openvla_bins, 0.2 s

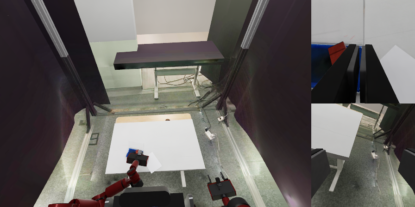R 421 513 1055, 0 -40 91, 94 -31 -13, 78. L -117 408 1215, 13 -8 99, 98 13 -12, 3. Camera 1226, -3 -70 -71

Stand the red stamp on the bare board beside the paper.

128 128 128 128 128 128 254 125 126 127 127 129 179 119
